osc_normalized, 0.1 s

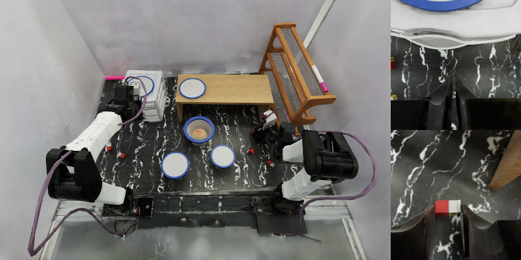R 343 -270 31, 81 39 -43, 44 -90 2, 34. L 373 276 142, 66 2 -75, 4 -100 0, 0. Camera -122 11 846, 51 2 -86, 0 -100 -2

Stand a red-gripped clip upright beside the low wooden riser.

[0.000, 0.000, 0.000, 0.000, 0.000, 0.000, 1.00, 0.000, 0.000, 0.000, 0.000, 0.000, 0.000, 1.00]
